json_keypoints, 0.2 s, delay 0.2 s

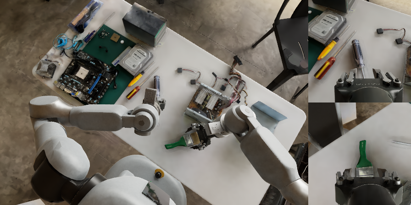R 324 -11 54, -39 32 -86, 64 77 -1, 67. L 395 209 74, 49 15 -86, 40 -91 7, 43. Camera 139 45 1148, 21 15 -97, 58 -81 0
{"right": {"points": [371.0, -48.9, 157.6, 296.2, -44.4, 54.2, 352.3, 22.7, 53.4]}, "left": {"points": [336.7, 191.0, 176.8, 408.0, 180.2, 75.8, 382.5, 237.7, 71.4]}}

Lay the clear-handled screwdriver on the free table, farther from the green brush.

{"right": {"points": [374.2, -63.4, 209.9, 286.3, -51.4, 110.6, 371.8, 26.1, 111.3]}, "left": {"points": [375.9, 197.4, 167.3, 445.3, 207.4, 65.0, 406.5, 256.4, 62.7]}}
